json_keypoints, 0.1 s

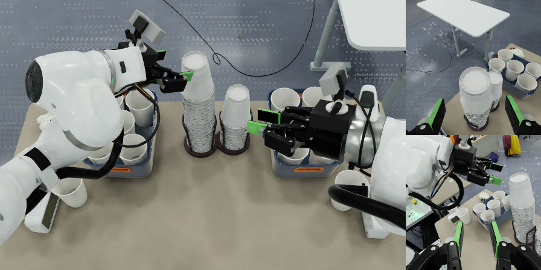R 428 -102 453, 44 86 -26, 79 -51 -33, 44. L 625 62 400, 60 -62 -50, -72 -69 0, 89. Camera 0 -4 1058, 55 1 -83, 0 -100 -2
{"right": {"points": [374.6, -204.4, 483.9, 402.5, -85.1, 463.1, 453.4, -118.0, 441.9]}, "left": {"points": [553.3, 136.5, 459.9, 585.9, 23.9, 399.8, 664.6, 99.2, 400.0]}}

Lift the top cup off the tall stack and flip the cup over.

{"right": {"points": [374.4, -204.4, 483.7, 402.3, -85.2, 462.9, 453.2, -118.0, 441.7]}, "left": {"points": [569.8, 117.1, 445.5, 602.1, 4.3, 385.4, 681.0, 79.5, 385.5]}}
